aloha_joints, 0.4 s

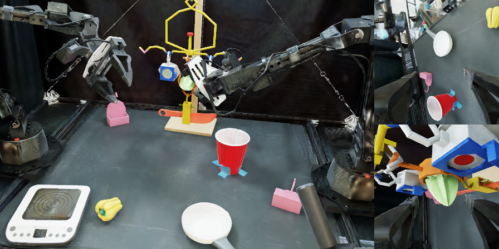R joints -5 7 22 -88 50 173, 193 4 220, 80 50 -35, 0 -58 -82, 62. L joints 25 -26 36 122 -71 -20, -39 148 277, -62 -55 -56, 17 60 -78, 62. Camera -808 -98 618, 88 9 -47, 12 -99 4
[0.444, -0.449, 0.627, 2.134, -1.242, -0.344, 0.98, -0.081, 0.121, 0.387, -1.530, 0.865, 3.025, 0.99]

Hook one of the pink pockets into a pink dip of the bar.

[0.444, -0.449, 0.627, 2.134, -1.242, -0.344, 1.00, -0.035, 0.072, 0.417, -1.503, 0.900, 3.008, 0.99]
